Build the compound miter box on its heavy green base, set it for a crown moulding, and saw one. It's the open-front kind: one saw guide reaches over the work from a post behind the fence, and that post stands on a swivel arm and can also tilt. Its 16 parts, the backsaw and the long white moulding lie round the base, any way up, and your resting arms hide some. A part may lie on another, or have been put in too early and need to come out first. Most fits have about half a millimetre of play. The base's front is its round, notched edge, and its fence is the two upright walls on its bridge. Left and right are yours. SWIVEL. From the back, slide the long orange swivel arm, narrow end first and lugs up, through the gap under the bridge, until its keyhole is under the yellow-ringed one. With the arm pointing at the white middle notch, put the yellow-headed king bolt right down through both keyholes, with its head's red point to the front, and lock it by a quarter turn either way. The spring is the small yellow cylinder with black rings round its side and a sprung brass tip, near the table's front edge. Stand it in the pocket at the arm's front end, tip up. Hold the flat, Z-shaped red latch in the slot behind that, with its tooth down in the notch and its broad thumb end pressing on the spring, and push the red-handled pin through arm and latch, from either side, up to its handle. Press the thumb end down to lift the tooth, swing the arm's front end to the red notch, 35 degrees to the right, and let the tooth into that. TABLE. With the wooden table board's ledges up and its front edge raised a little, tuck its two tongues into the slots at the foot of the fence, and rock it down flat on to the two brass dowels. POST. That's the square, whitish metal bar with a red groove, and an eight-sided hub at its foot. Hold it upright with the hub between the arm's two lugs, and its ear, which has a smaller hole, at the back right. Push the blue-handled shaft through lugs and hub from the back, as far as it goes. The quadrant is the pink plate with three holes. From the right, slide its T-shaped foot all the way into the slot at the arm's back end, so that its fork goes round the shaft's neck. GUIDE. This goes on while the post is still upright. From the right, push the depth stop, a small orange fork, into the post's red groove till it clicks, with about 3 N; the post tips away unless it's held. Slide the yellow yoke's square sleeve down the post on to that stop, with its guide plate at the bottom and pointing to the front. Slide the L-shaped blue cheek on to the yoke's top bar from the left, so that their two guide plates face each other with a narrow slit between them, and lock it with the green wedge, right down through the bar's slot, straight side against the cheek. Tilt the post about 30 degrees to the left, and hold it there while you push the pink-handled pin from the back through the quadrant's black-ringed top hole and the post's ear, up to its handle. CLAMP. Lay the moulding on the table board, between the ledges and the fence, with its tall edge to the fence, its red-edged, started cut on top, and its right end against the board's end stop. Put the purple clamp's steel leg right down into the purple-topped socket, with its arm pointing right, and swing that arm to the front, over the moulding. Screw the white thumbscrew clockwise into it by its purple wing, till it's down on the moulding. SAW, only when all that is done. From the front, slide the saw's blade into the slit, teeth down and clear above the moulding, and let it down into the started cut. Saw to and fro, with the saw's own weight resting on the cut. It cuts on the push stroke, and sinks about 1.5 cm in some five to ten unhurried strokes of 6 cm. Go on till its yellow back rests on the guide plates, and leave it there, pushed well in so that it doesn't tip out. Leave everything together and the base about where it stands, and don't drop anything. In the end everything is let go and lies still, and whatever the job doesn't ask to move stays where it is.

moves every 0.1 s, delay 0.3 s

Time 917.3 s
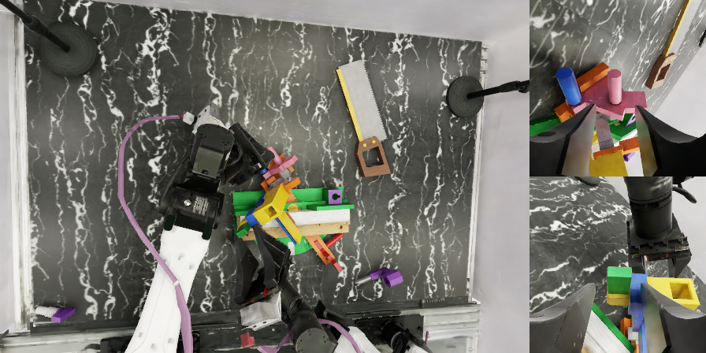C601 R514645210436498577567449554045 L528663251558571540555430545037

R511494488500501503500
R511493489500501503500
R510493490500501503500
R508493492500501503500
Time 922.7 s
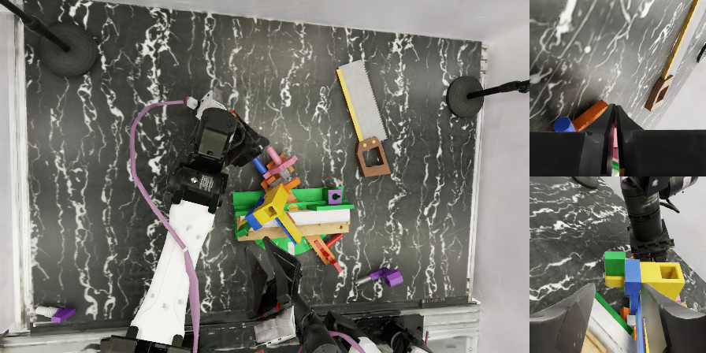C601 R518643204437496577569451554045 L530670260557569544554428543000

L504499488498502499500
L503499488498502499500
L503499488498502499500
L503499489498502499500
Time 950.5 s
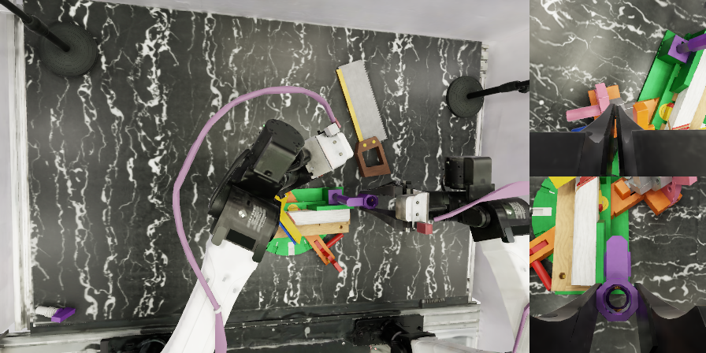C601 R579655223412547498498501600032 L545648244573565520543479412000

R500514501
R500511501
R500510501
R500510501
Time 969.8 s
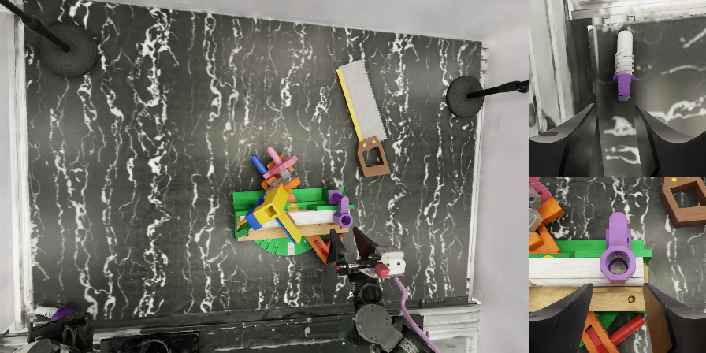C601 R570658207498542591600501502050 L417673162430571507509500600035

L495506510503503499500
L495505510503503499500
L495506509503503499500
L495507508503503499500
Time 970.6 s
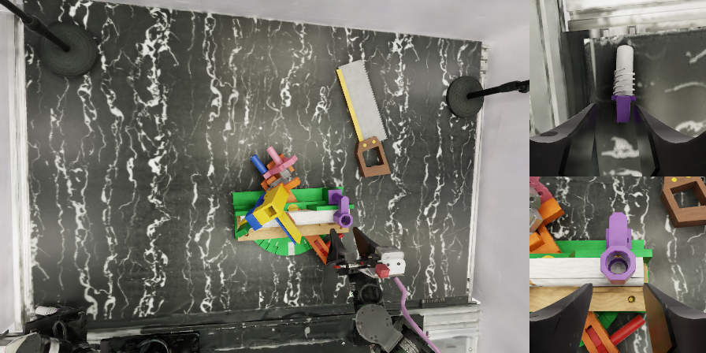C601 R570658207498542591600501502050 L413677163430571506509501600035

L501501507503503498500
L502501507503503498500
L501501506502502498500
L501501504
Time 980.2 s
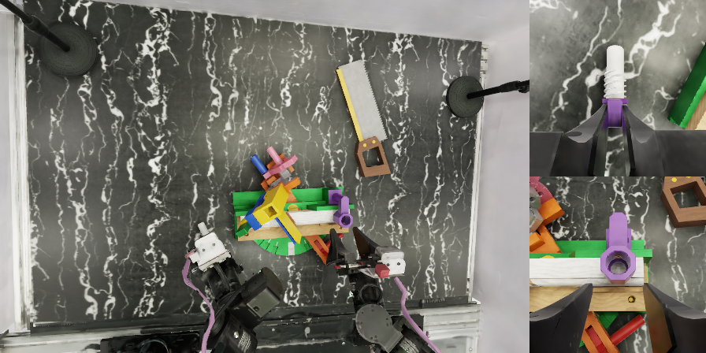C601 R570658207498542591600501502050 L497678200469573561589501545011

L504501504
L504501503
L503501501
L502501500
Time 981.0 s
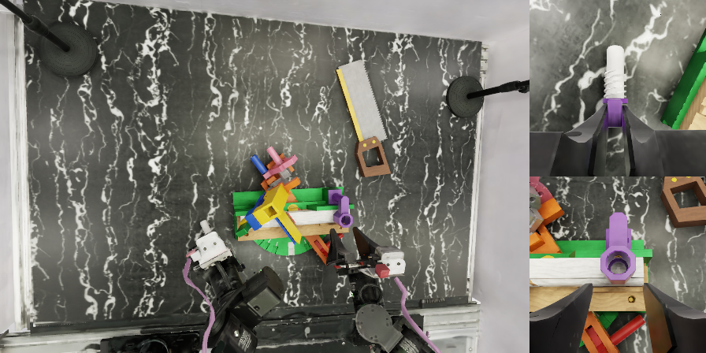C601 R570658207498542591600501502050 L498678202470572563589498545011

hold
hold
L499500500
L499499500501500500518
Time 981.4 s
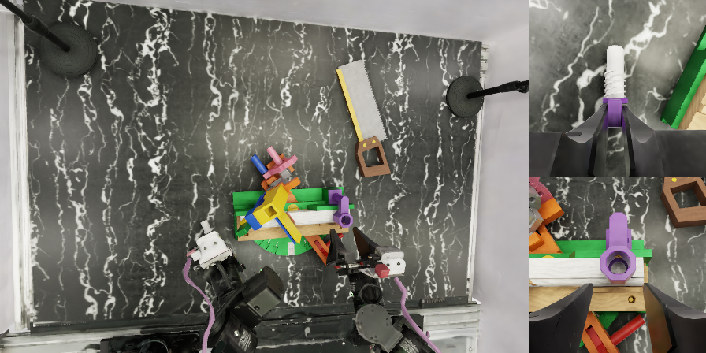C601 R570658207498542591600501502050 L498678201471573562590498544011

L498500500501500500518
L499500500501500500516
L499499501
L500497502
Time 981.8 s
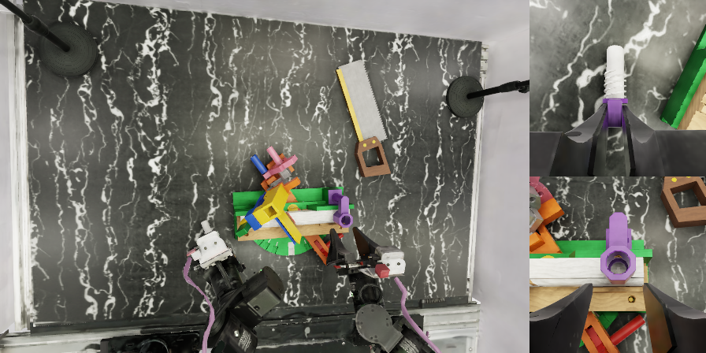C601 R570658207498542591600501502050 L498679201471573562590498544026

L500497502
L500497502
L502491496
L505484490
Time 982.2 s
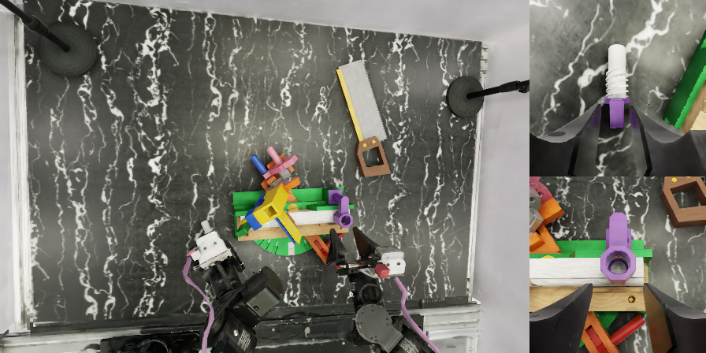C601 R570658207498542591600501502050 L498679201471573562590498544027

L508479485
L509474483
L508478489
L502484494501497501500
L498490498501497501500
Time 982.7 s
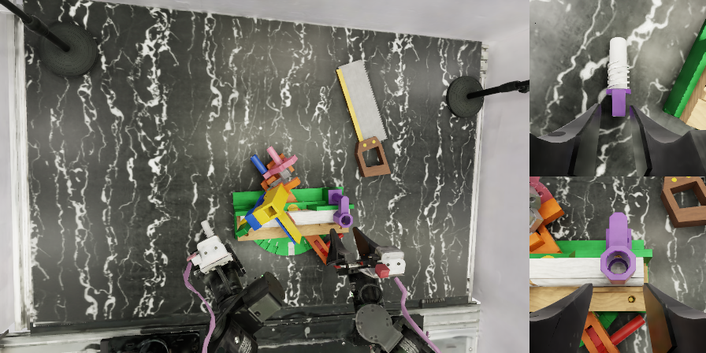C601 R570658207498542591600501502050 L500676198473573562590498543027

L498492500502497502500
L501491501502498501500
L501491502503498500500
L502492502
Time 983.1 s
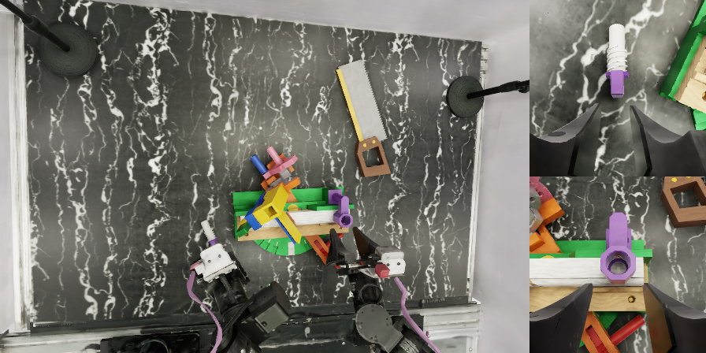C601 R570658207498542591600501502050 L500674196472574561590498543027

L501496501
L500497501
L501498501
hold
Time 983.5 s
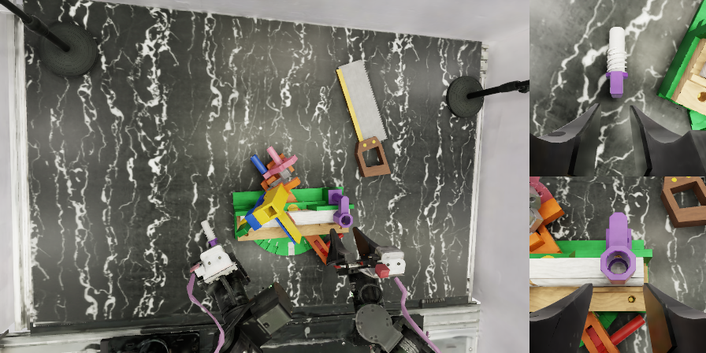C601 R570658207498542591600501502050 L500672196471573562589498545027

hold
hold
hold
R497489492499499500500 L503487502498501499500
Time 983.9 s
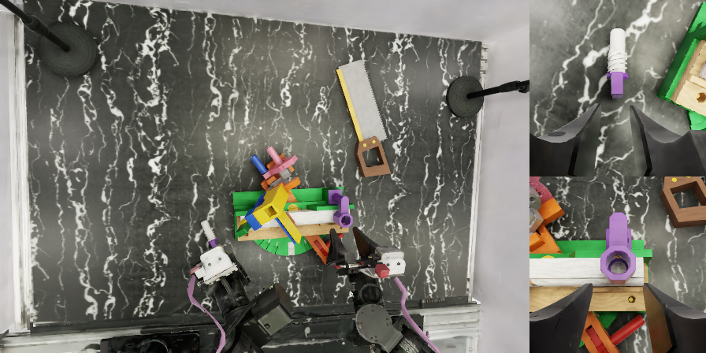C601 R570658207498542591600501502050 L500672196471572563589497545027

R493478485 L505475504497502497500
R477464480496495500486 L502459518495505494500
R465455479495494500486 L496452527492509491500
R461465483493494498490 L487458530492511493500
R464485486491494495500 L487467526492515495500
R469505488489495491500 L491477520493518497500
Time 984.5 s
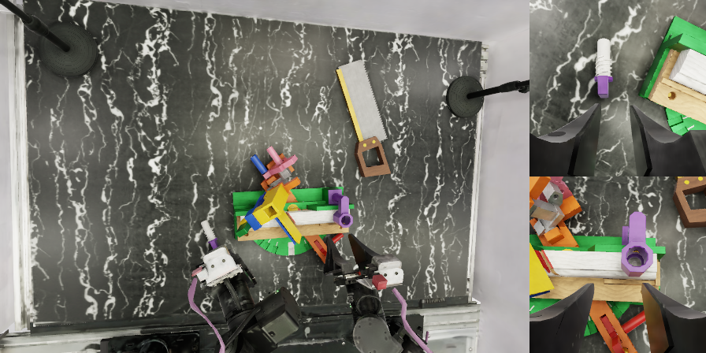C601 R561648203490542590599504510037 L502660202475573564589490545027

R483512490491497491500 L497488512493516497500
R478509489492495494500 L495485515497515497500
R472507488492494496500 L493480518500515497500
R462506488492492497500 L489473524503515496500
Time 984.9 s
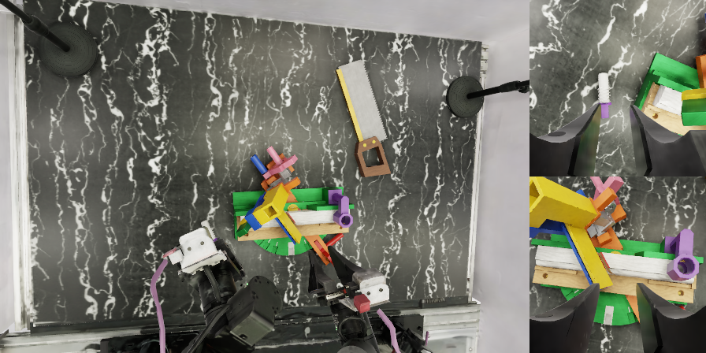C601 R548642201484548586599502517037 L496649211482575563591489539027

R469507489493494497500 L494476522504513496500
R472512486493494497500 L494474523506514496500
R472514485492494497500 L494474523507515497500
R464515484492493497500 L489468528509515497500
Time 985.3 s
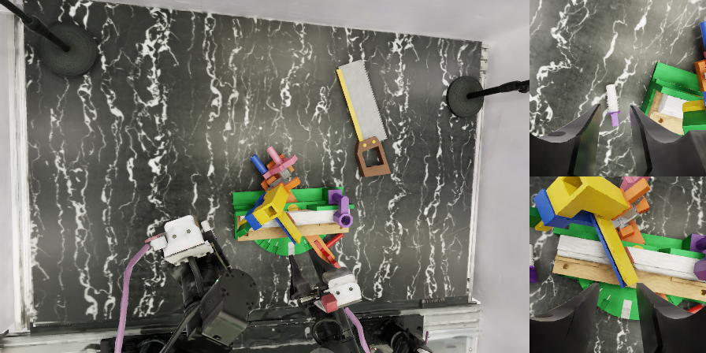C601 R537642199479553582597502524037 L491642216487575565594488533027

R471513487493495497500 L492472525509513497500
R473517485493495497500 L493469524510514499500
R474519483493495497500 L491469524511515500500
R468521482493494497500 L485464526513515501500
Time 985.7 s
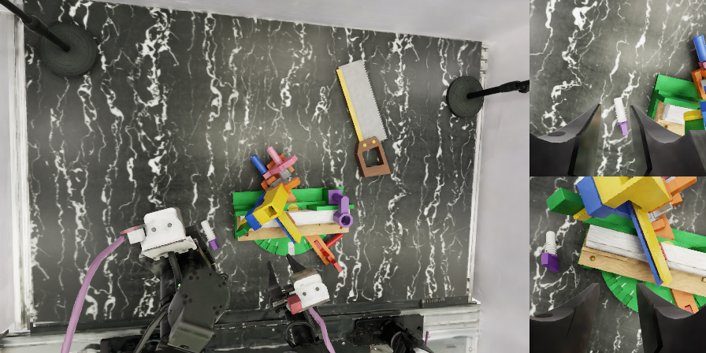C601 R526646195475558578595501530037 L485635222491572568596487526027

R475519484494495497500 L488469524512512500500
R477523485494495497500 L490467522513513501500
R478525486494496497500 L490466522514514503500
R473527486493495497500 L484463523515514504500
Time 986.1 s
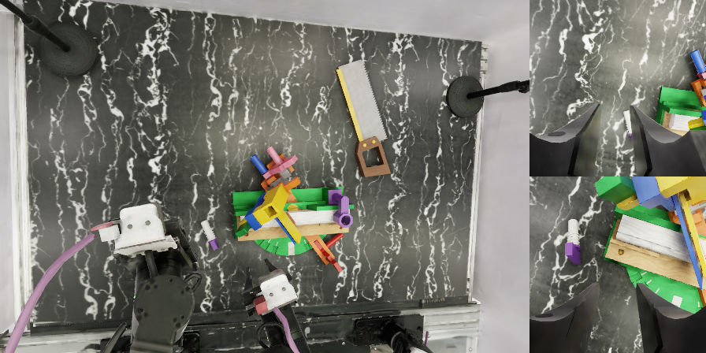C601 R517651191471562573593501536037 L479628226494568573598488518027

R477523488494496498500 L487467521514511503500
R482524492495497498500 L491469519513511503500
R487521497496498499500 L496472517512511502500
R485519500497498500500 L495474516511510502500
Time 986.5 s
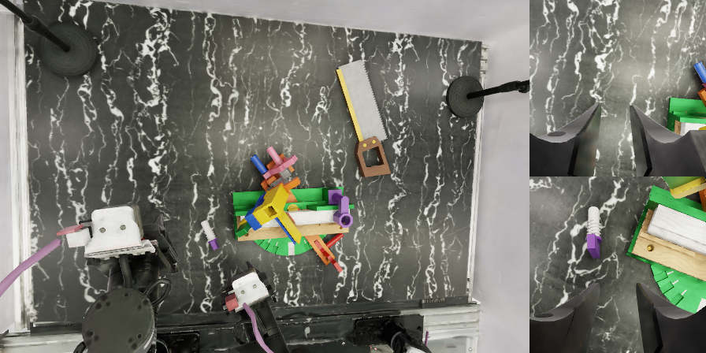C601 R509659188470566569592501540037 L473621230495562578599492512027

R485518501 L495475515511509502500
R487513501 L498477514511509501500
R489508503 L500478514510509501500
R490505505 L500479513510508501500
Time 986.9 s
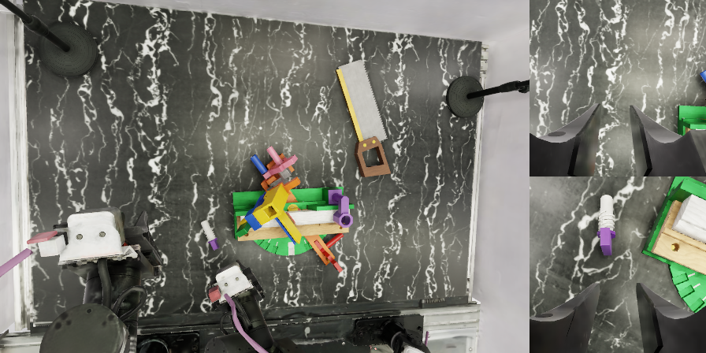C601 R506665188470569566591500542037 L469617231496558581600495508027

R491504506 L500480513510507501500
R492506507 L500481513510507500500
R494507507499499500500 L500481513509507500500
R494507507 L500481513509507500500
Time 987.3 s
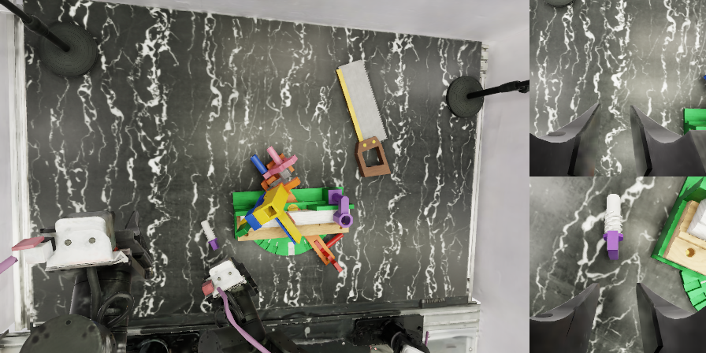C601 R503668188469569565591501542037 L468614232497556583600497505027

R496505506 L502482513509507500500
R498502506 L504484512508507500500
R499501506 L504486512508506499500
R500500506 L505487511508506499500
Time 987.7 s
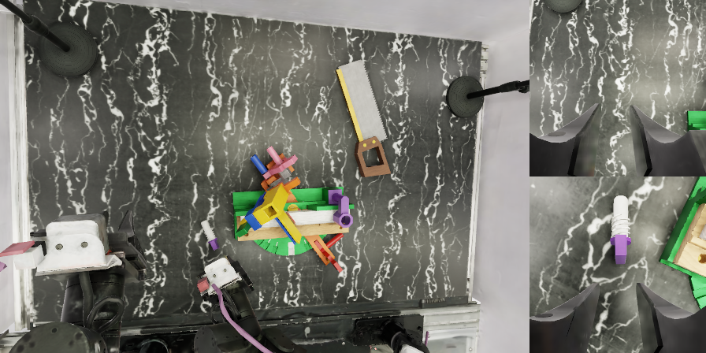C601 R502670188468570564590501543037 L466613232497554584600498504027

R500500506 L504487511508506499500
R500500506 L504487511507506499500
R500500506 L504489510506505499500
R500500504 L504492508505504499500
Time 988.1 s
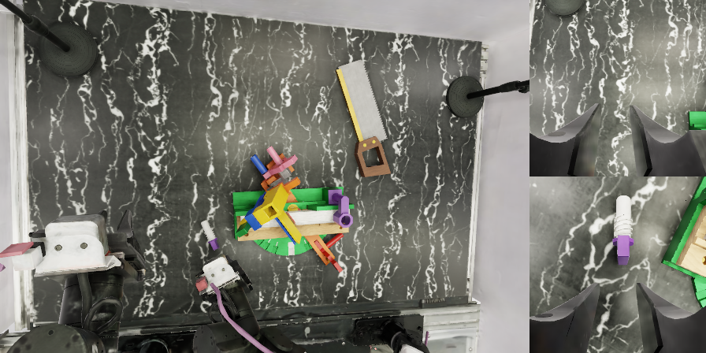C601 R501670188468570564590501544037 L466612233498553585600499503027

L504494506503502499500
L502497503
hold
hold
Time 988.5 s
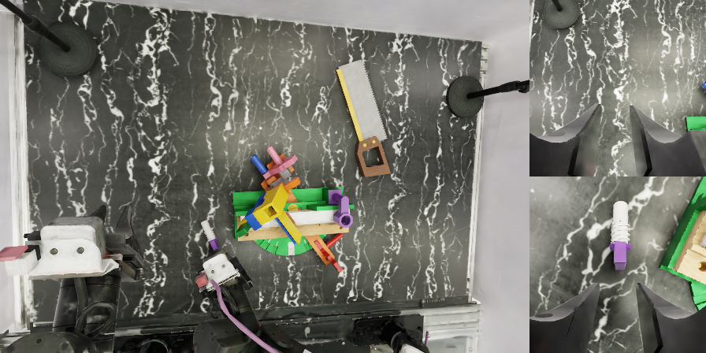C601 R501670190468570564590501543037 L468609235502548588600498499027

L500502500
L500502500
L500503500
L500503500
L499504500
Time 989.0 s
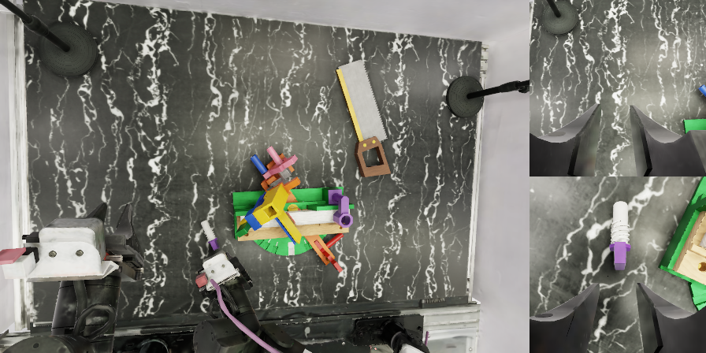C601 R501670190468570564590501543037 L468608235503547588600497498027

L500504500
L500504500
R498506505 L500504500
R496511510 L499503499
R496511511 L499502499
R496512512 L500501498
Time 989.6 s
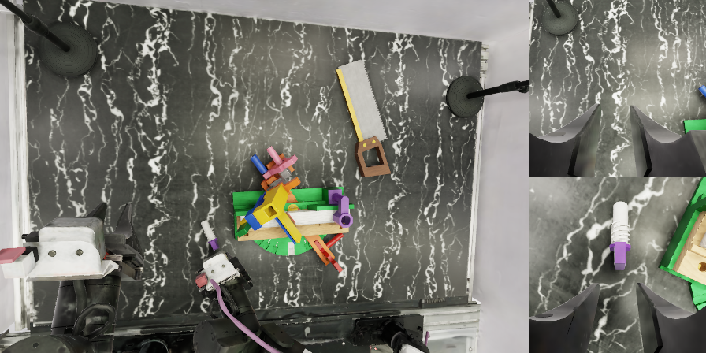C601 R501670190468570564590501543037 L468608236503548588600497498027

R497509511 L500501498
R495506510
R496504508
R497504508
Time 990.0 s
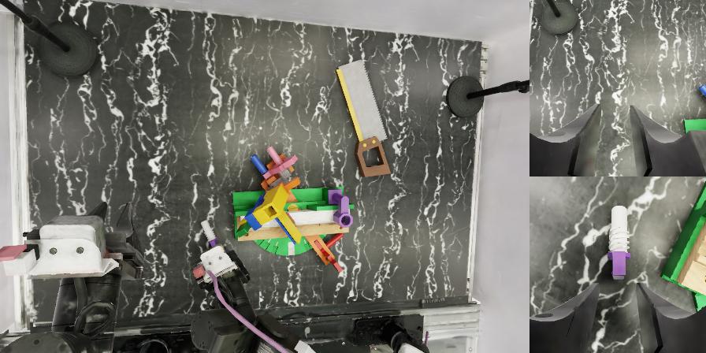C601 R500675193469570564590501543037 L468609235503548588600497498027

R497504508
R496505508
R496506509
R498505507
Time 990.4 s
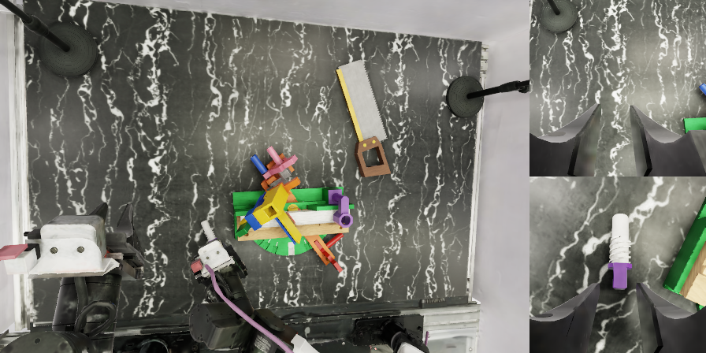C601 R499676194468570564590501543037 L468609235503549587600497498027

R499503505
R500501504
R500500503
R500500503
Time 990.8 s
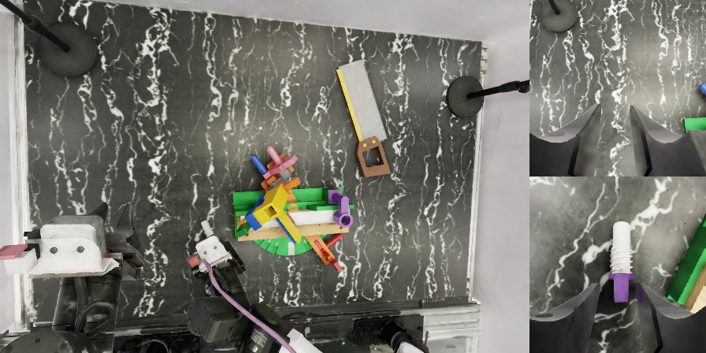C601 R498678196468570564590501543037 L468609235503549587600497499027

R500500503
R501500502
hold
hold
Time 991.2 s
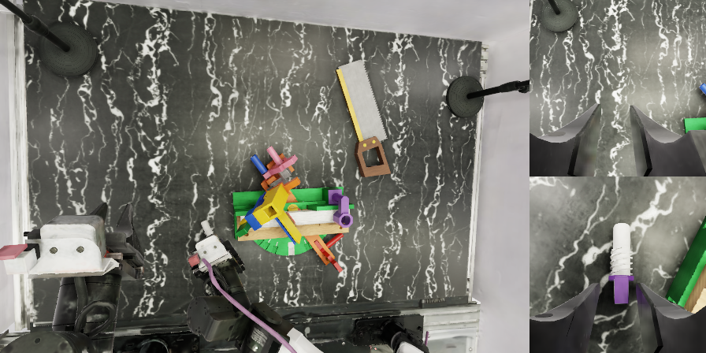C601 R498678196468570564590501544037 L468609235503549587600497499027

hold
R501501500500501500464
R501501500500501500464
R501501500500501500476
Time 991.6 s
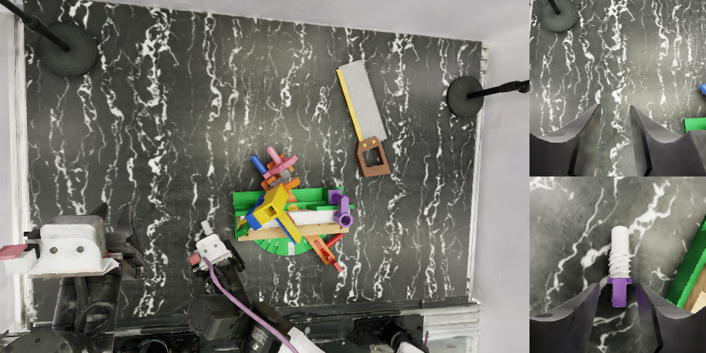C601 R498678197468570564590501543037 L468609235503549587600497499027

R501501500500501500491
R501501499500501500491
R501501500500501500491
hold
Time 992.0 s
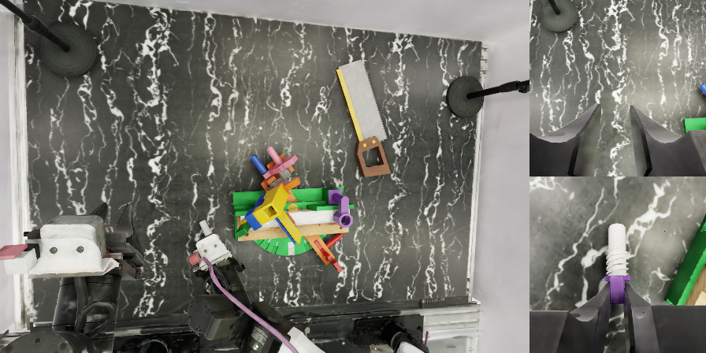C601 R498678197468570564590501543011 L468609235503549587600497499027

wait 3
R501488498500500499491
R502475497501499498491
R511456490503497494491
R520437484506494490491
R534427478510491485491
R528433481510492489491
R533434478512489487491
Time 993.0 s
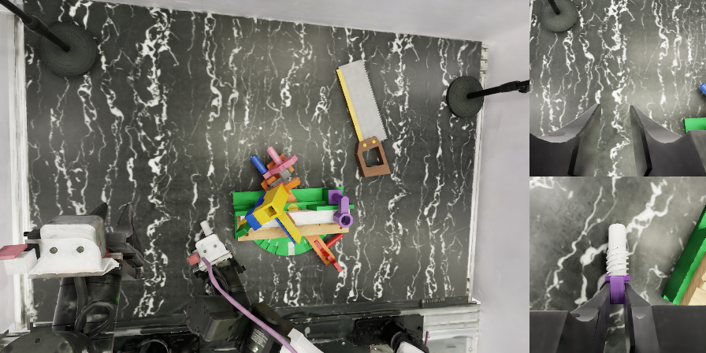C601 R501675196471572563590498544011 L468609235503549587600497499027

R541446479513488482491
R553453479514486476491
R559456479514485474491
R560456481514484473491
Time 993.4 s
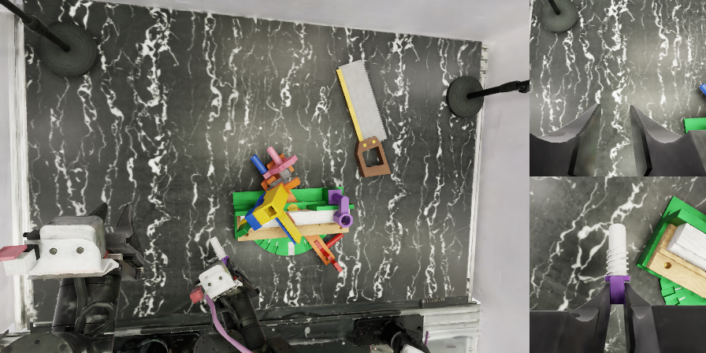C601 R506657190471568567585486550011 L468609235503549587600497499027

R560456486514483473491
R559458489513482472491
R558459493512481472491
R556459495511480472491
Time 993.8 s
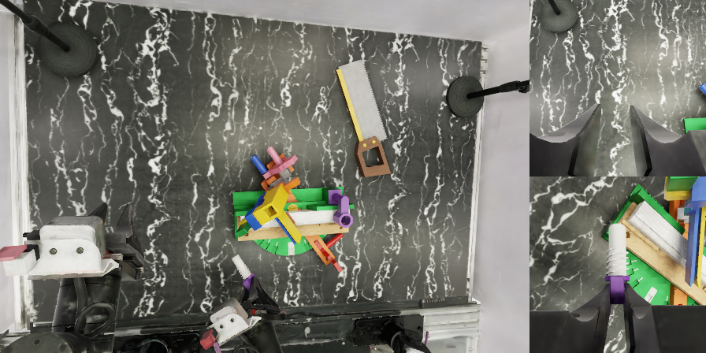C601 R520645184475567570572465559011 L468609235503549587600497499027

R555460498510480471491
R553462500509479471491
R551465502508479470491
R550468505506479470491
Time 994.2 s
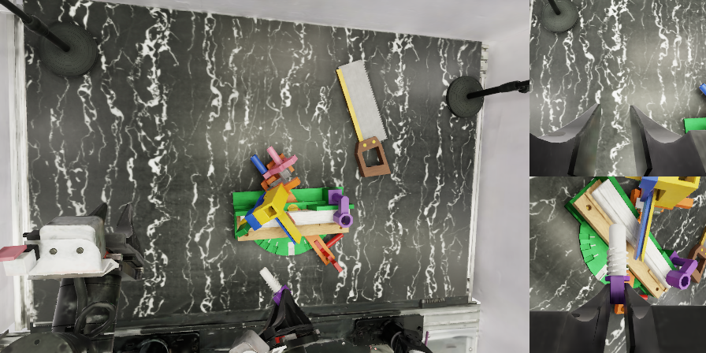C601 R533634183476565572553447566011 L468609235503549587600497499027

R547471507505479470491
R545473510503480470491
R540475510501479471491
R535476510500479472491
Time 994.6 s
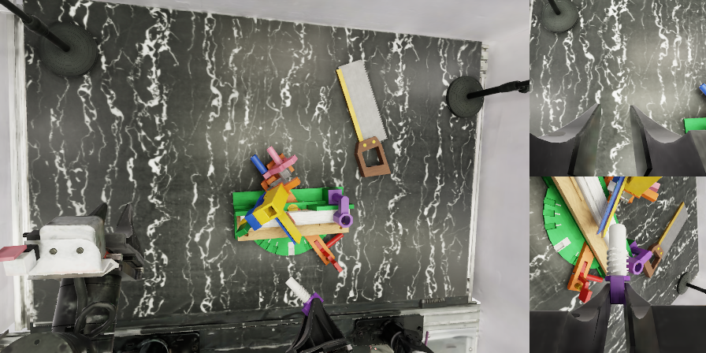C601 R544625183479567571525433570011 L468609235503549587600497499027

R531480511498479473491
R528484511497479473491
R525489512496480472491
R522493513495480472491
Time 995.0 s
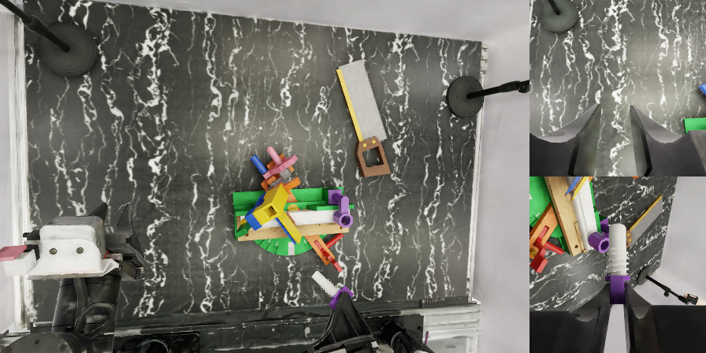C601 R554619188485571569497430572011 L468609235503549587600497499027

R520500514493481471491
R517506516492481471491
R515512517490482470491
R514515517489482471491
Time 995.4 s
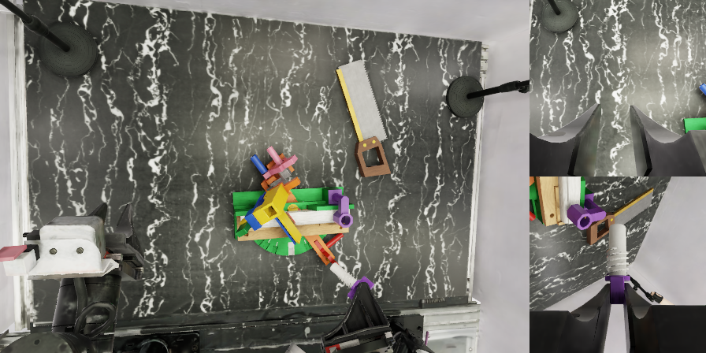C601 R560616194492576565471436571011 L468609235503549587600497499027

R513516518487483472491
R513519518486483473491
R514523518485483473491
R514526517484484474491
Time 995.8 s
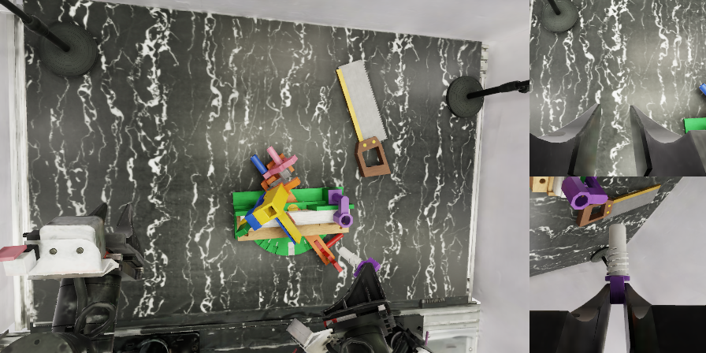C601 R564621201505581558448453571011 L468609235503549587600497499027

R511519510487487480491
R510518507488488484491
R508515504489489487491
R509515504489491488491
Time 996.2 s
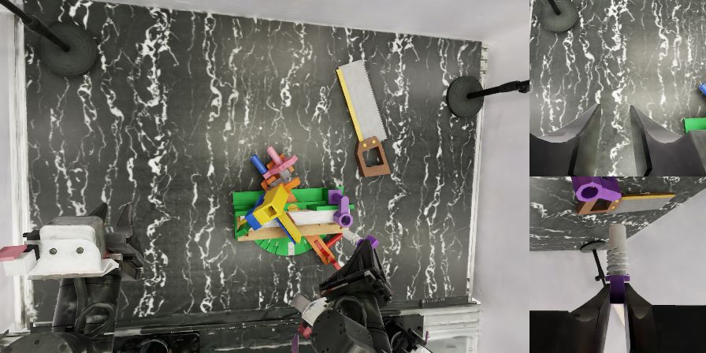C601 R567628209518585549432475569011 L468609235503549587600497499027

R509517503489493488491
R507518500490494490491
R506515497492494492491
R507512496493495494491
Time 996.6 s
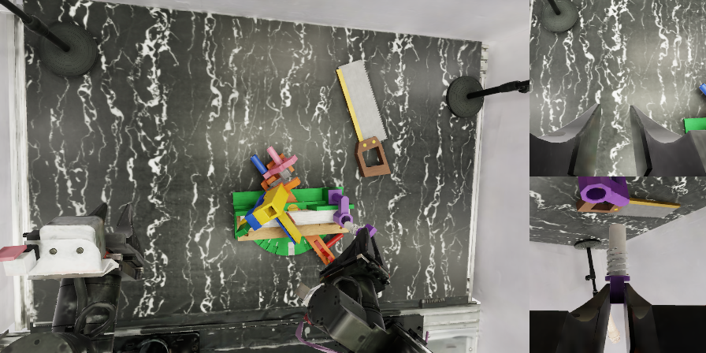C601 R568632212523586545426486566011 L468609235503549587600497499027

R507513496493496495491
R508514496493497495491
R507514496493497495491
R506515495493497495491
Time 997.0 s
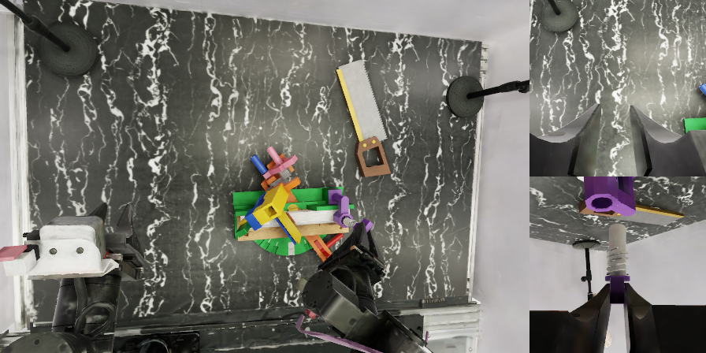C601 R569635213526587542424491564011 L468609235503549587600497499027

R505513495494497495491
R505510494494497496491
R505508494495497496491
R505507494495498496491
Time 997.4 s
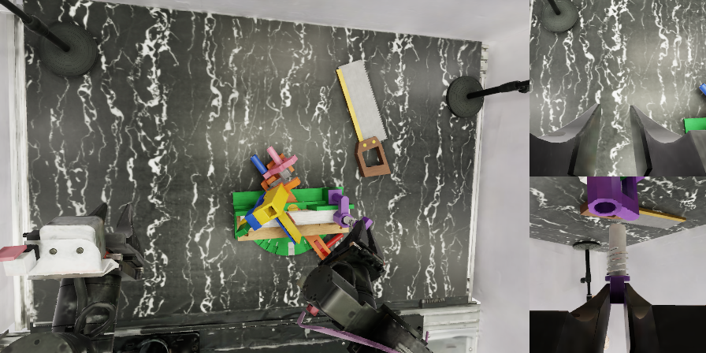C601 R570637213527587541423493564011 L468609235503549587600497499027

R506507494495498496491
R506506493495498496491
R505506494495498497491
R504504495496499498491
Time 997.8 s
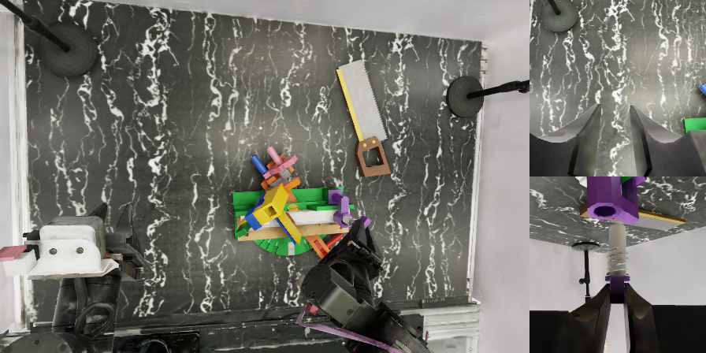C601 R569638213527587541423494563011 L468609235503549587600497499027

R503501496497499498491
R503500497
R502500498
hold
